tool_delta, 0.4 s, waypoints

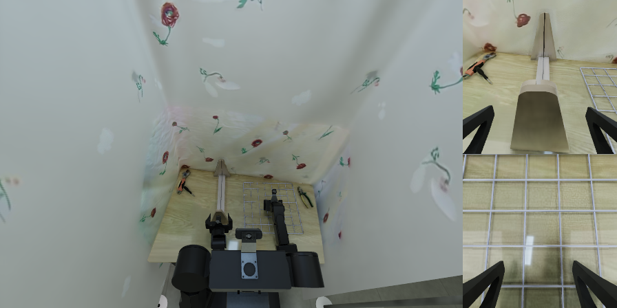R 283 1173 558, 0 81 58, 100 1 -1, 73. L -54 1045 421, -3 27 96, 100 1 3, 99. Camera 1217, 1 76 65, 100 -1 0

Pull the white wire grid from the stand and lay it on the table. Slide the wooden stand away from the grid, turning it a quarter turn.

R502503482500509499501 L509500481500500499501
